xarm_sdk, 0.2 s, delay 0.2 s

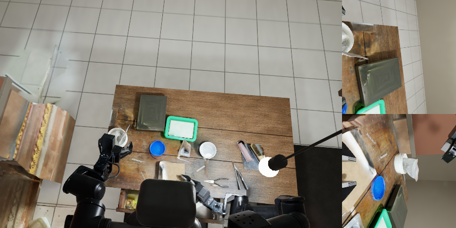R 221 -57 62, 55 80 -24, 82 -57 1, 29. L 360 234 205, 80 -10 -58, -14 -99 -3, 107. Camera 57 -14 1348, 36 2 -93, 8 -100 1
right.set_servo_cartesian([221.1, -56.6, 61.9, 178.6, -76.1, 56.6])
right.set_gripper_position(233)
left.set_servo_cartesian([360.3, 233.8, 204.9, -177.3, -54.2, -10.5])
left.set_gripper_position(850)

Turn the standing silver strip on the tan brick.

right.set_servo_cartesian([221.3, -54.9, 68.4, 179.8, -60.2, 48.3])
right.set_gripper_position(120)
